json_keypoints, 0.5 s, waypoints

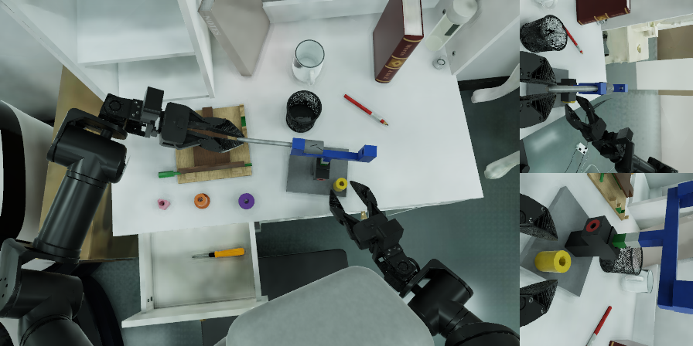R 335 -188 47, 87 28 -41, 31 -95 0, 52. L 438 62 230, -20 -92 -34, -98 21 0, 9. Camera 201 41 1003, 20 -2 -98, -10 -99 0
{"right": {"points": [231.1, -221.7, 96.3, 323.9, -153.6, 46.8, 346.2, -222.1, 46.8]}, "left": {"points": [462.1, 172.6, 270.5, 423.8, 65.3, 230.0, 452.6, 59.1, 230.0]}}

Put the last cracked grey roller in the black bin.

{"right": {"points": [215.3, -211.7, 168.8, 309.3, -143.9, 121.0, 324.7, -213.5, 107.6]}, "left": {"points": [461.9, 172.6, 270.5, 428.3, 64.3, 230.0, 447.8, 60.1, 230.0]}}
